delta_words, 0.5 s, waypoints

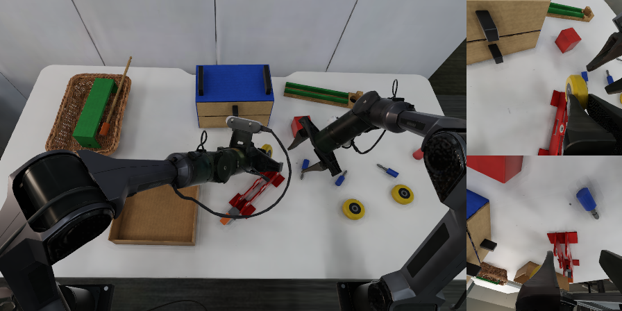R 201 648 344, -51 86 -7, 47 21 -86, 65. L 91 613 332, 52 70 49, 84 -33 -42, 17. Camera 733, 3 88 47, 100 -3 0

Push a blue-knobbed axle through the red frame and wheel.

R right 118 down 26 near 36 tipaway 9 ccw 17 tipright 29 close 1 L right 30 down 17 near 20 tipaway 24 cw 14 tipleft 7 close 17
